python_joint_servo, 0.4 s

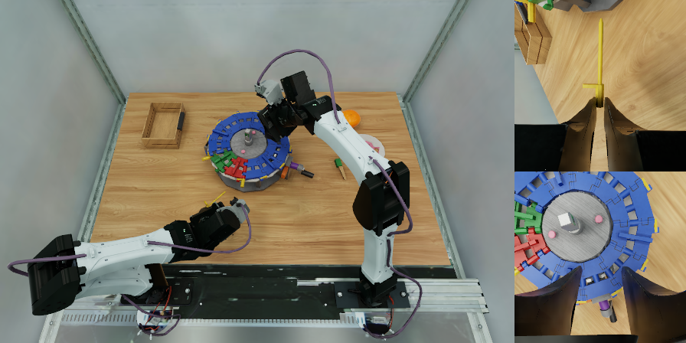R joints 27 113 110 -43 -16 -17, 439 -27 192, 44 55 -71, 78 -63 0, 49. L joints -63 63 29 -22 -46 14, 214 175 91, 81 -1 -58, -51 -49 -71, 9. Camera -142 -3 941, 50 2 -86, 2 -100 -2
right.servo_j([0.477, 1.980, 1.917, -0.746, -0.279, -0.294])
right.gripper.move(0.049)
left.servo_j([-1.097, 1.098, 0.513, -0.382, -0.811, 0.247])
left.gripper.move(0.009)

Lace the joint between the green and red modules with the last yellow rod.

right.gripper.move(0.050)
left.servo_j([-1.079, 1.160, 0.466, -0.186, -1.035, 0.392])
left.gripper.move(0.000)
